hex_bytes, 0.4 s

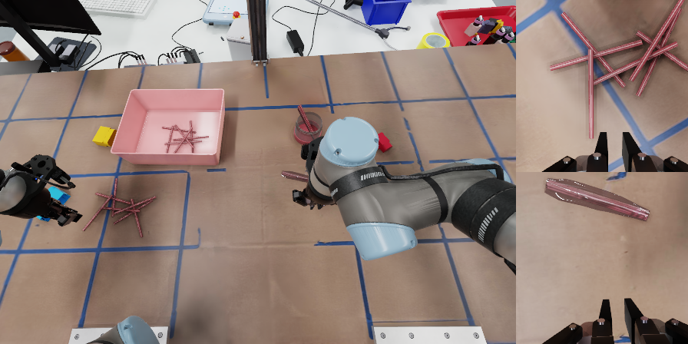R 116 617 181, 0 100 0, 100 0 2, 15. L -521 601 157, 1 100 0, 85 -1 -53, 15. Camera 704, -5 91 41, 100 5 0

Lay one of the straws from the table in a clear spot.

800800800800800800D2C7AE6F5A3E800800800D3E
